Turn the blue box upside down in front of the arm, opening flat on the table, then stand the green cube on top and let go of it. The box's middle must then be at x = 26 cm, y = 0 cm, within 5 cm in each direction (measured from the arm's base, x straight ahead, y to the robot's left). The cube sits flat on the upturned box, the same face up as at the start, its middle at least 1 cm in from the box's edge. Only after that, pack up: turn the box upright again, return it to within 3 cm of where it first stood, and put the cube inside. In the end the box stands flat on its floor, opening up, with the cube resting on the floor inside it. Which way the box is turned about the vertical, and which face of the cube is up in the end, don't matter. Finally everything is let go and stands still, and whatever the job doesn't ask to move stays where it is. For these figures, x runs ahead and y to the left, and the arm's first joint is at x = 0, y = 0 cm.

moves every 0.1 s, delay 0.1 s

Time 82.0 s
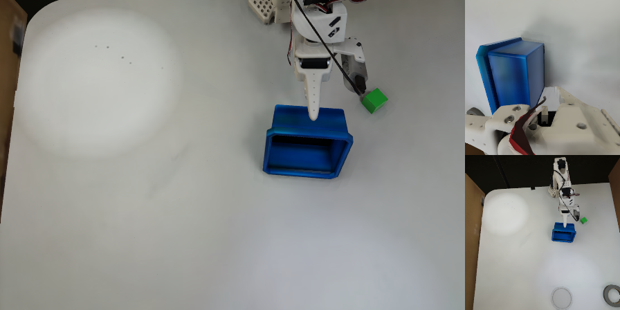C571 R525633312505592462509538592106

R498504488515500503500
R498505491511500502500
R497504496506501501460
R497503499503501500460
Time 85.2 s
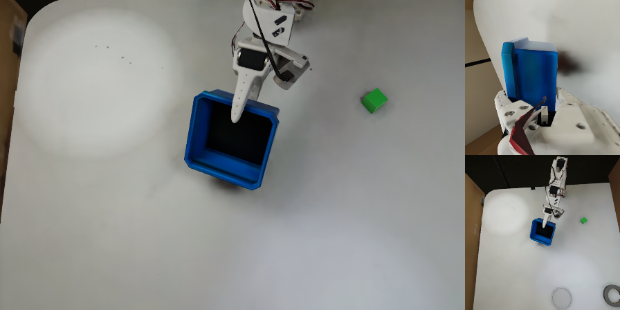C571 R496627308474564427533576555059

R441512530485527512490
R446517536489526512490
R451522539492526510490
R459530540497524507490
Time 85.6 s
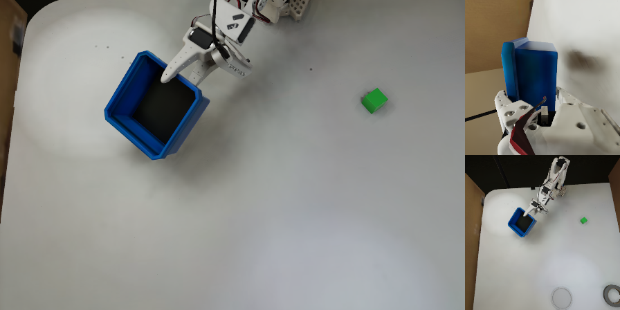C571 R474629320438535430529593522059

R465536540501522505490
R478537532502516501490
R487534523502511500490
R495525511501505500490
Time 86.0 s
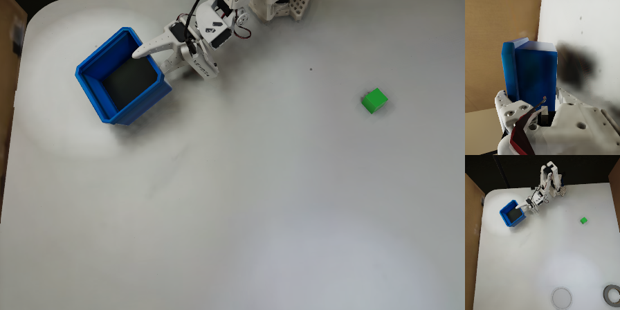C571 R464638330422528444525596513058

R499519505
R501511502501501499517
R501507502501500498517
R501505502501501498515
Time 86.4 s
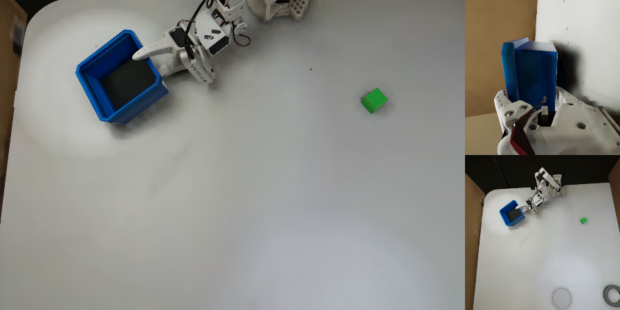C571 R462642332420525446522597511071

R501504502
R501504502
R501504502
R501503502
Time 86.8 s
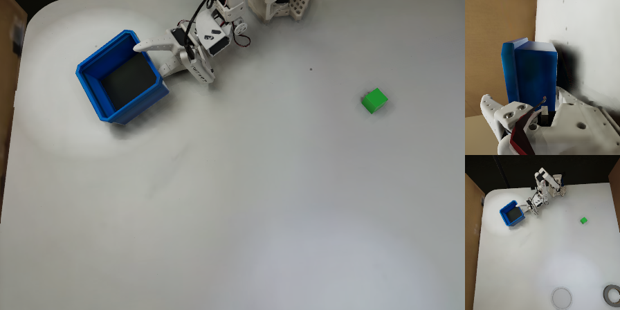C571 R462643332420525446523597512074

R500505501503500496508
R499506500505500493508
R499507500508500488515
R498504498509500487511
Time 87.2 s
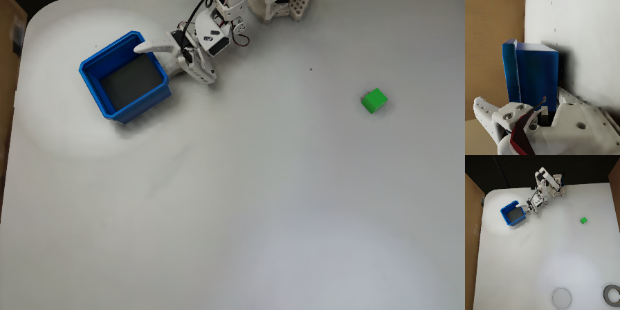C571 R463646332424540449535592520085

R498502498510500484513
R499504499513500480508
R500502500513500481509
R502502502512500481506
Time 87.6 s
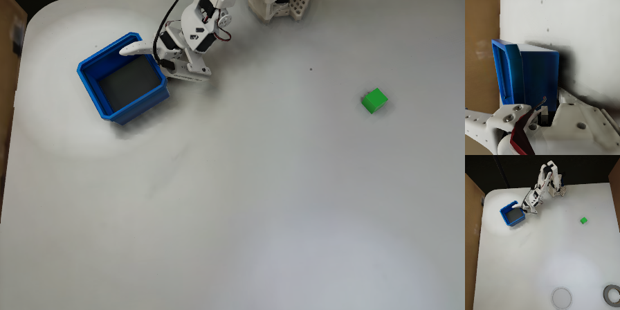C571 R462647332437566458556575534099

R508502505512500481505
R512502508511500483500
R512502508508500487500
R511501507506500491500
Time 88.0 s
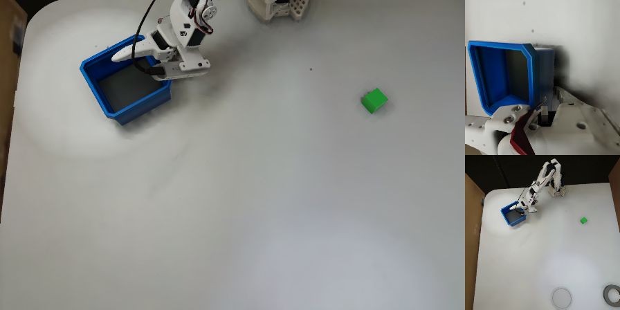C571 R465648334455584470572554545104

R507501505503500495500
R504501502
R502501501
R502501501
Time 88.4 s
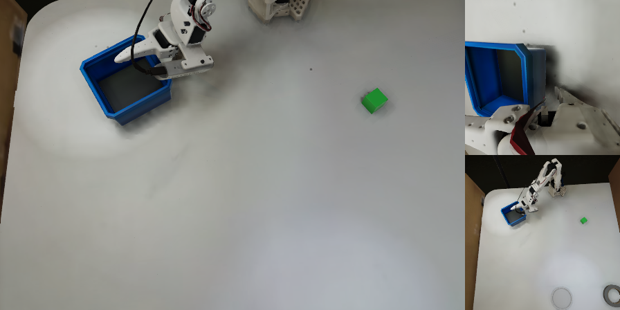C571 R467649335459587472574550546104

R503502502
R502502501
R502501501
hold
hold
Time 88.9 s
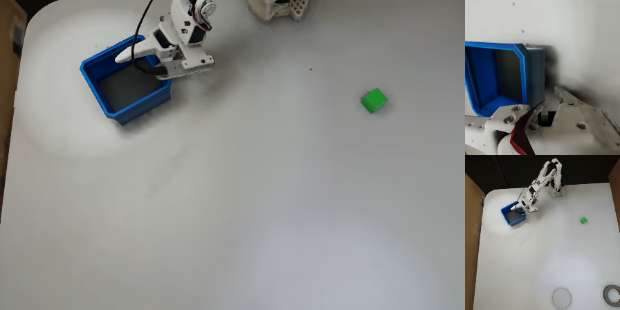C571 R467649335459587473574549546104

hold
hold
R509490496499501496494
R518480491497503492494
R527476475494500492487
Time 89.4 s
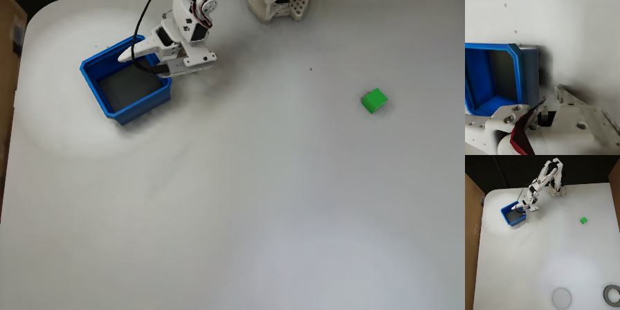C571 R471647336466591476580541544099

R536479463493497492490
R544486461494493491486
R548490464496492491491
R553492469498492490486
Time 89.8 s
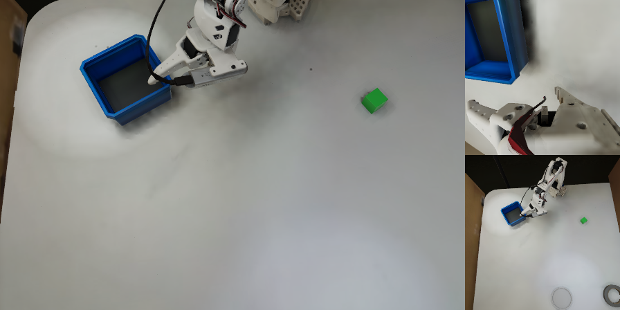C571 R487641323480593469584532543083

R555493474499492491490
R558495482501492491487
R560495488502492491491
R561497496503492492488
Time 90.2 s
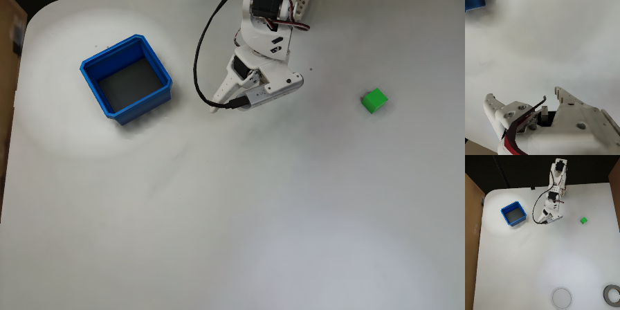C571 R506639317494595469585522548069

R560499502504493492492
R559502511505493493489
R558504517506493494492
R554507526508494496489
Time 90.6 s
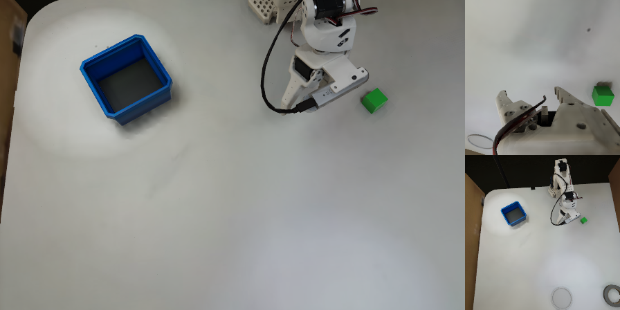C571 R532639320507597476584507554054

R551508531508494497493
R539507528506494498493
R528506524505495500500
R514503514503498500500
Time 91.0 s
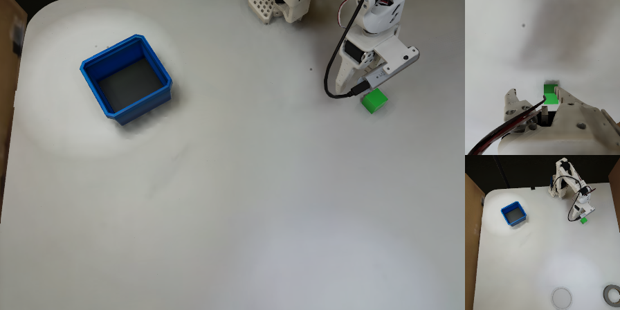C571 R546641329512598483582500557046

R505502505
R502501501
hold
hold
hold
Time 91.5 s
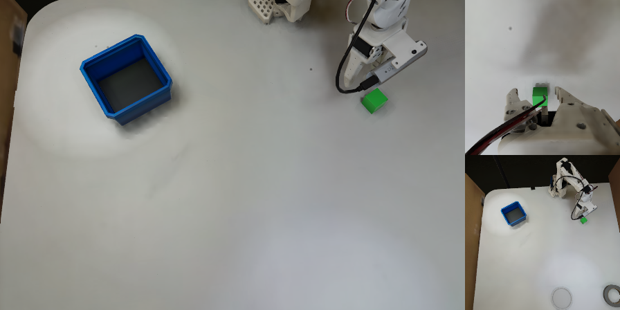C571 R549642331511598485581499558044

hold
hold
hold
R506504494501499501500
R511508487502498502500
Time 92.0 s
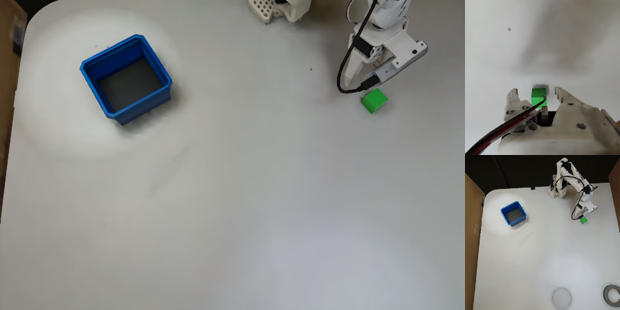C571 R549643331510599487581500558044

R515514483503498503500
R516519481503498504500
R510519488503498503500
R504516495
